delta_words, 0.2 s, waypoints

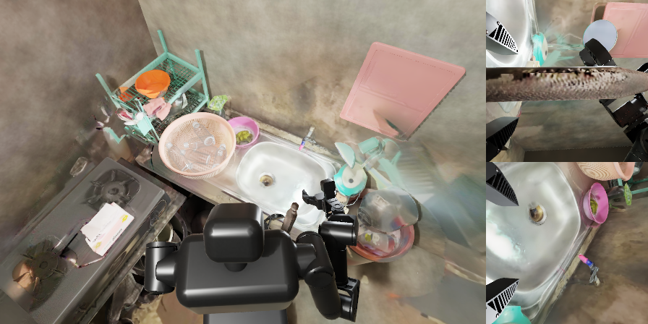R 296 1135 527, -22 58 79, 96 -4 29, 94. L 190 1261 389, 95 -19 23, 24 1 -97, 85. Camera 1320, -2 86 50, 100 2 0

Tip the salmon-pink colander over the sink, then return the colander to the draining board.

L right 1 tipaway 0
